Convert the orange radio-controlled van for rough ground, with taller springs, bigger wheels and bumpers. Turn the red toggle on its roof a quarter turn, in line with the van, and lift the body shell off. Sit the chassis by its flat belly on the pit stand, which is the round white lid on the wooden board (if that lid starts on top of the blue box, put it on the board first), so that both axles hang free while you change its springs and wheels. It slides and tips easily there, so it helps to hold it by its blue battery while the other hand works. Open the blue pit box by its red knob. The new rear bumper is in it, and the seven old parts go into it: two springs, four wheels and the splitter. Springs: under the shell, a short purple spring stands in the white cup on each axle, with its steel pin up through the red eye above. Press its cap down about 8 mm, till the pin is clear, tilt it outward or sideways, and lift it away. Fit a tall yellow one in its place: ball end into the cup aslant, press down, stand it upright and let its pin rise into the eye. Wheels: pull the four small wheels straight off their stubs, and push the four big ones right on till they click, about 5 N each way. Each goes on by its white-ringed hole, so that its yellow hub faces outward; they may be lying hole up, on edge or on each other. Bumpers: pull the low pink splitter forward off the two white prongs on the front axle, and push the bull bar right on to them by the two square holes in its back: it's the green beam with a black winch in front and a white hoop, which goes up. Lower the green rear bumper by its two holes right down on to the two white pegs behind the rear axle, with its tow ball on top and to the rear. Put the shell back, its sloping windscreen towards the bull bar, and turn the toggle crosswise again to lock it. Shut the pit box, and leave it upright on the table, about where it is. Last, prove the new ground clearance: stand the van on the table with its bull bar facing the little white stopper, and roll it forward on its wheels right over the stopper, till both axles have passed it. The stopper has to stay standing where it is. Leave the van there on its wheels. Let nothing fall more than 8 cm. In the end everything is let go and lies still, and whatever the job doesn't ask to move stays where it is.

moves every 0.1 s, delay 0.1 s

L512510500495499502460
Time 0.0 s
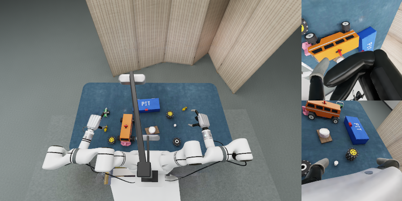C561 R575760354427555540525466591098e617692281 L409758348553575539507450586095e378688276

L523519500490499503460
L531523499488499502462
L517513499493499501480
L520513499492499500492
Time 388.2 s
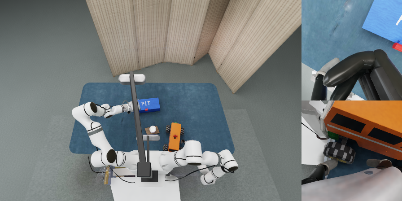C561 R565809308446584506489485598060e610719272 L460773374483598492586519548051e419662325

R533466508
R533457514
R532457513
R521474508
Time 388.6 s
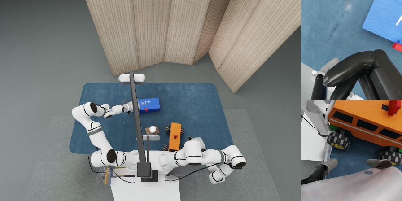C561 R576796312446584506488485598060e615707276 L460773374483598492586519548051e419662325

R510491502
R502499499
R503499500
R503500500
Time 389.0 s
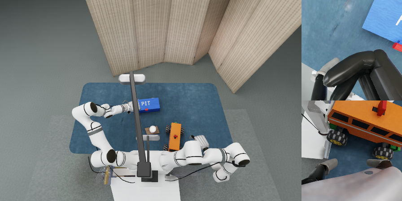C561 R579792313447585506488485598060e616701278 L460773374483598492586519548051e419662325

R502500500
hold
hold
hold
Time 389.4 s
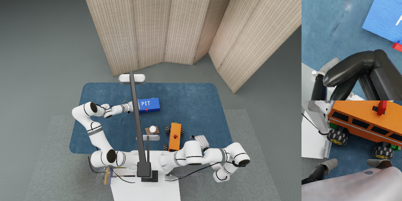C561 R580791313447585506488485598060e616701278 L460773374483598492586519548052e419662325

hold
hold
hold
hold
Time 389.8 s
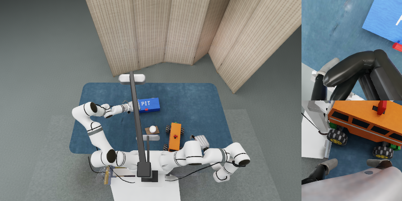C561 R580791313448585506488485598060e616701278 L460773374483598492586519548052e419662325

hold
hold
hold
hold
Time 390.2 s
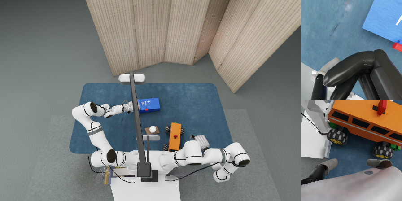C561 R580791313448585506488485598060e616701278 L460773374483598492586519548052e419662325

done
